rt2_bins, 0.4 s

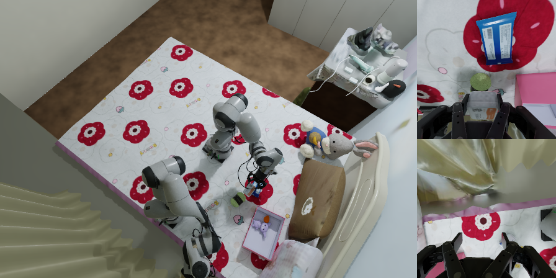R 349 -409 282, 1 -2 -100, -99 13 -1, 82. L 346 169 146, -2 -61 -79, 100 -4 0, 59. Camera 296 -279 1729, -24 32 -91, 80 60 0

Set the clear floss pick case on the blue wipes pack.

0 128 128 128 128 128 128 22 145 171 98 128 126 152 200
